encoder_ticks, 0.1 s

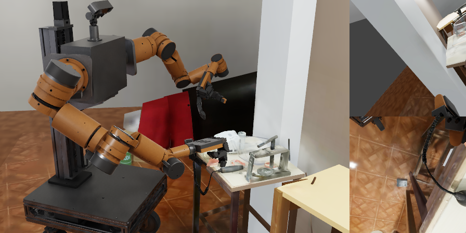R joints 150 -77 -13 41 -87 -41 -20, 534 -42 11, 13 8 -99, -95 -28 -15, 52, tips -92 -71 151, -113 -134 148, -80 -143 151, -37 -90 43, -18 -109 35. L joints -70 -53 -153 93 -110 -126 -16, 428 510 137, 93 -3 -37, -3 -100 1, 151, tips -94 46 167, -183 208 115, -159 231 111, -37 91 42, -19 109 35. Camera 940 -1679 864, -32 88 -34, 94 34 0
3751,1170,1902,2512,1058,1577,1815,52,-92,-71,151,-113,-134,148,-80,-143,151,-37,-90,43,-18,-109,35,1250,1447,308,3106,799,610,1869,151,-94,46,167,-183,208,115,-159,231,111,-37,91,42,-19,109,35

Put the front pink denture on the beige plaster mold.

3739,1179,1950,2528,1029,1598,1799,51,-92,-71,152,-113,-134,148,-80,-143,151,-38,-91,42,-18,-109,35,1250,1447,308,3106,799,610,1869,151,-94,46,167,-183,207,115,-159,231,111,-37,91,42,-19,109,34
